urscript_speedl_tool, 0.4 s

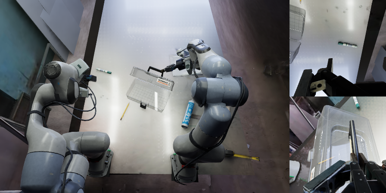R 140 984 720, -87 50 -4, 32 62 71, 11. L -332 819 535, 3 89 46, -100 1 5, 88. Camera 1214, 1 89 46, 100 -1 0

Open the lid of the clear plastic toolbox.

speedl(in_tool([0.001, 0.001, 0.000, 0.00, -0.01, 0.00]), a=5) # right
rq_move(254) # right
speedl(in_tool([0.000, 0.000, 0.000, 0.00, 0.00, 0.00]), a=5) # left
rq_move(0) # left
